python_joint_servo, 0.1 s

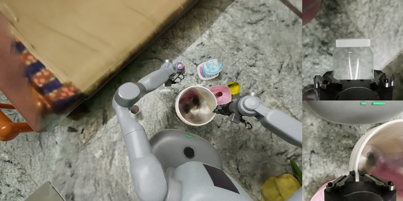R joints -150 -55 97 100 -12 23 -58, 389 -66 302, -10 15 -98, 2 99 15, 6. L joints -6 -51 75 -61 30 -30 48, 510 294 128, 0 0 -100, -40 92 0, 90. Camera 213 280 1305, 11 5 -99, 33 -94 -1
right.servo_j([-2.623, -0.952, 1.692, 1.745, -0.204, 0.399, -1.018])
right.gripper.move(0.006)
left.servo_j([-0.103, -0.885, 1.302, -1.069, 0.526, -0.527, 0.839])
left.gripper.move(0.090)

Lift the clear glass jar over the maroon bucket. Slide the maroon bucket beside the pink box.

right.servo_j([-2.644, -0.996, 1.665, 1.699, -0.230, 0.402, -0.982])
right.gripper.move(0.000)
left.servo_j([-0.104, -0.884, 1.305, -1.070, 0.523, -0.526, 0.838])
left.gripper.move(0.049)
